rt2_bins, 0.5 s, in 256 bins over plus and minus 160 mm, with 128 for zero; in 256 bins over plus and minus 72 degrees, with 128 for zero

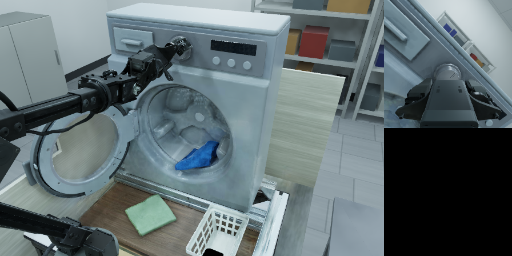R 313 8 423, 100 2 4, -1 -71 71, 55. Camera -198 -285 613, 76 38 -53, 45 -89 0

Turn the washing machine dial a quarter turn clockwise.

0 132 128 128 128 128 128 131
